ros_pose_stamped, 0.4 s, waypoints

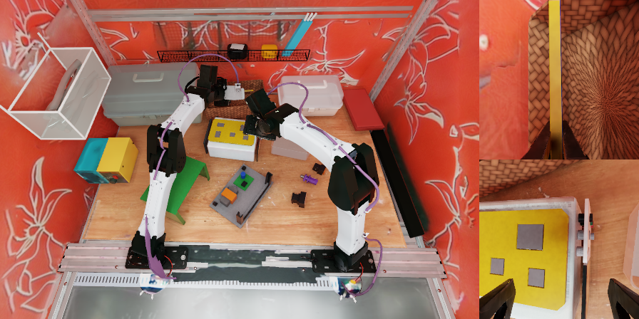R 426 -28 142, 51 16 -84, -9 -97 -24, 69. L 642 77 123, 67 -47 -58, -68 -6 -73, 7. Camera -117 12 845, 51 3 -86, 2 -100 -2
right_pose: {position: {x: 0.4256, y: -0.0281, z: 0.1417}, orientation: {x: -0.957, y: 0.074, z: -0.260, w: 0.106}}
right_gripper: {position: 0.0692}
left_pose: {position: {x: 0.6423, y: 0.0766, z: 0.1233}, orientation: {x: -0.578, y: 0.675, z: -0.444, w: 0.113}}
left_gripper: {position: 0.0069}

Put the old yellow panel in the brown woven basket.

right_pose: {position: {x: 0.4393, y: -0.0366, z: 0.1430}, orientation: {x: -0.951, y: 0.093, z: -0.286, w: 0.075}}
right_gripper: {position: 0.0697}
left_pose: {position: {x: 0.6472, y: 0.0845, z: 0.0958}, orientation: {x: -0.584, y: 0.679, z: -0.430, w: 0.115}}
left_gripper: {position: 0.0000}
